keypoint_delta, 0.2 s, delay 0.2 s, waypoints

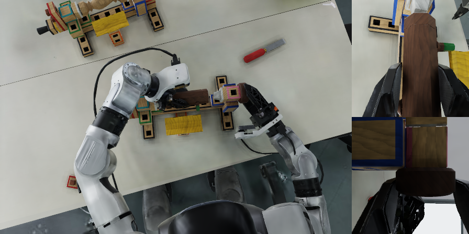R 174 721 191, -59 0 81, 1 -100 0, 51. L 28 718 171, 73 68 -9, 11 -25 -96, 34. Camera 834, 0 99 17, 100 0 0

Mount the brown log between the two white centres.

R501501501498456500498539499 L495502498494510534502493468
